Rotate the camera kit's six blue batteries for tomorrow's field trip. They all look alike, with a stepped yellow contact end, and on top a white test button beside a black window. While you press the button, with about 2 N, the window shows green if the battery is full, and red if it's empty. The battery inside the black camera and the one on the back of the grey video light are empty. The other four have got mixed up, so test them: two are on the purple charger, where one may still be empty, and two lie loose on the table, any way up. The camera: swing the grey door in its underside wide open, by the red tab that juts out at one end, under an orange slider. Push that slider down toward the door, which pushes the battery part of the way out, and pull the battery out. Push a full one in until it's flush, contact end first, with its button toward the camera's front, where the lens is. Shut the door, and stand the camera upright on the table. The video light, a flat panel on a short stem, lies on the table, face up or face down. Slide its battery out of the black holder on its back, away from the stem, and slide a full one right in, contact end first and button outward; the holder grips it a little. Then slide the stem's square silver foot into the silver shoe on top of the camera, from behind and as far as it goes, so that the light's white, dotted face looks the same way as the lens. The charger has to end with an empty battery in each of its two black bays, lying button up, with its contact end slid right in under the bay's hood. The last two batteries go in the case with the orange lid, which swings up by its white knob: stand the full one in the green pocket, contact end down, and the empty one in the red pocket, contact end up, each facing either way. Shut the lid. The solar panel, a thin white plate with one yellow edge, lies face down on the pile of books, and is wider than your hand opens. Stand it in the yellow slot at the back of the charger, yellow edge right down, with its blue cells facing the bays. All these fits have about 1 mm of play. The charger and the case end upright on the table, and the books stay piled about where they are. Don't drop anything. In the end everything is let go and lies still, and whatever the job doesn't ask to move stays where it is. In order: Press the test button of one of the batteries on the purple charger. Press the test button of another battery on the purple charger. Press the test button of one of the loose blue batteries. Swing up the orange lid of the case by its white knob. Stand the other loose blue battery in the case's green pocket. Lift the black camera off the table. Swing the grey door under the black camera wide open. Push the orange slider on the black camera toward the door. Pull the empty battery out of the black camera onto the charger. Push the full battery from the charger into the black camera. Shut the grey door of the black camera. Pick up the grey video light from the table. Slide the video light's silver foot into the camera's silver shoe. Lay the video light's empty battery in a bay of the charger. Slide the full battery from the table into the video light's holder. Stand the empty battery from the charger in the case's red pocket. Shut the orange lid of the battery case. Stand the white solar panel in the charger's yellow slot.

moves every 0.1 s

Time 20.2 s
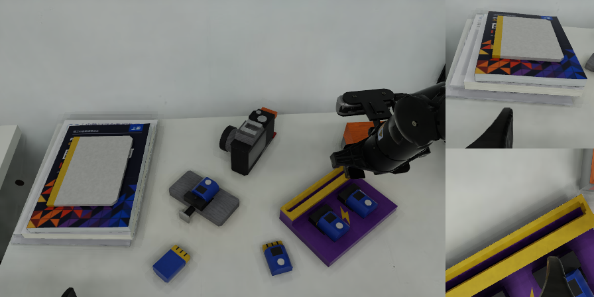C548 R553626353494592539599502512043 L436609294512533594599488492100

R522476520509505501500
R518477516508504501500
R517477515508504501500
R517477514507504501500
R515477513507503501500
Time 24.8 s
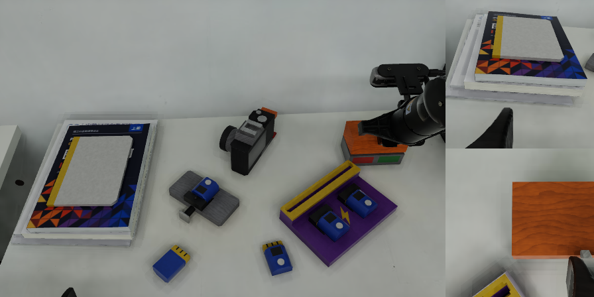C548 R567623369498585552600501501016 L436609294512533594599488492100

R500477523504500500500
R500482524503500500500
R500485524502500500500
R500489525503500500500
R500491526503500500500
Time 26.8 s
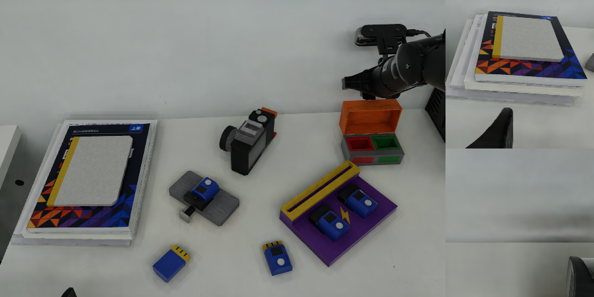C548 R567622399498576565600501502016 L436609294512533594599488492100

hold
hold
hold
R501499500500500500525 L505498501494504503492
R501499500500500500525 L510496503488507505492
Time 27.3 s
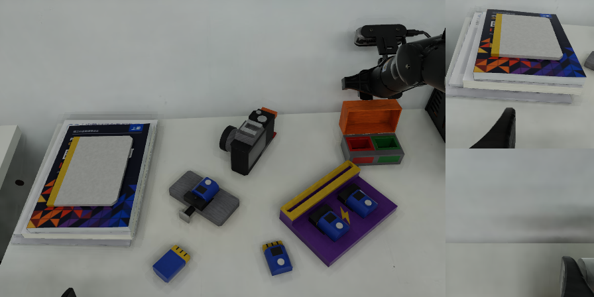C548 R567622400498576565600501502032 L436609294513536592599488490095

R500499500500500500515 L514495506483510507488
L515495508482511509491
R500494495 L517498510481512509487
R499490490 L518500512481512509491
R499485485 L519503514482513510488
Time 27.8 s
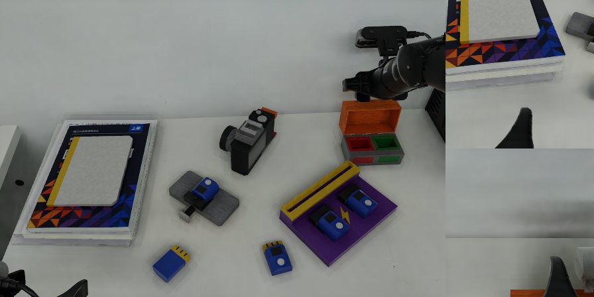C548 R567622398498577564600501502040 L442607297521557580598494479077

R498480484 L519505516482513510492
R497483489 L521509517482514510488
R497489494 L522511518482514509491
R497494497 L525515518482514508488
R497496498 L526518517482514508492
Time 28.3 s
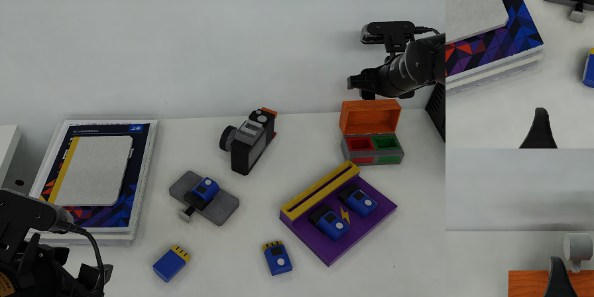C548 R567618395499576564600501501040 L451611305524579557592501460057

R497495499 L528523516483514508495
R496495499 L528526516483514509500
R497496499 L527529514484513508500
R498497499 L524528511485512508500
R498499499 L519524508488511506500
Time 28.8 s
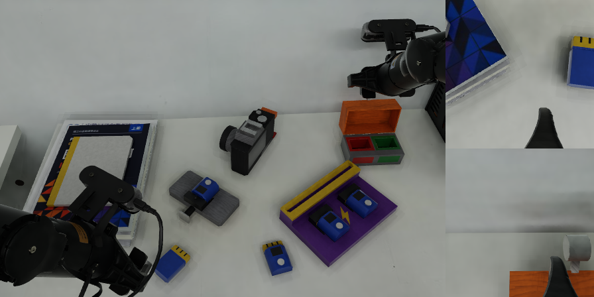C548 R567617395499576565600501501040 L461621312522592534583500445054

L516521505490509505500
L513518503492507504500
L512515501493505503500
L510513500494504502500
L508511500494504502500
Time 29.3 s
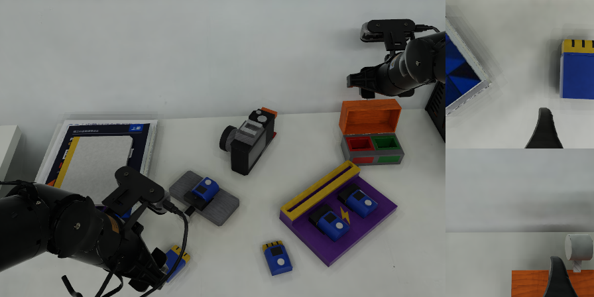C548 R567617395499576565600501501040 L466627314520595524579499438054

L507510500495504502500
L507510500495504502500
L507510499495503502500
L506509499495503502500
L504506499496502501500
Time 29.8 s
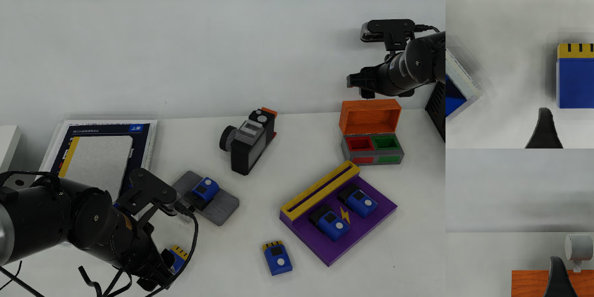C548 R567617395499576565600501501040 L468630314518596519576498435054

L503504498
L502503498
L502503498
L502503498
L502503498
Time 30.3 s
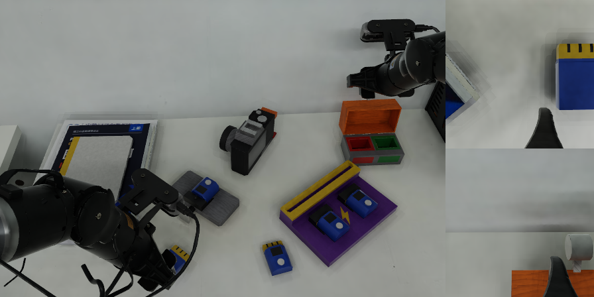C548 R567617395499576565600501501040 L468631314518597518576498435054

L502502498
hold
hold
hold
hold
L501508503
